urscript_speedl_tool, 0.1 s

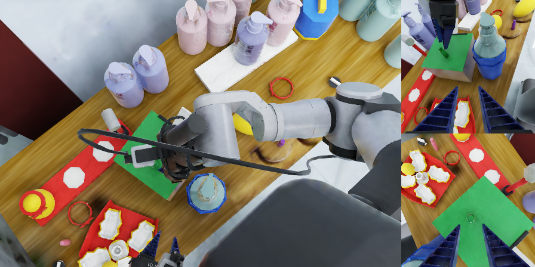R -98 962 135, -49 86 -11, -22 -1 98, 38. L -74 934 -39, 16 57 80, 90 26 -36, 36. Camera 1135, 0 98 20, 100 0 0

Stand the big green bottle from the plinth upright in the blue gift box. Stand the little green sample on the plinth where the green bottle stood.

speedl(in_tool([0.005, -0.001, 0.085, 0.00, 0.00, 0.00]), a=5) # right
rq_move(163) # right
speedl(in_tool([0.000, 0.000, 0.000, 0.00, 0.00, 0.00]), a=5) # left
rq_move(165) # left
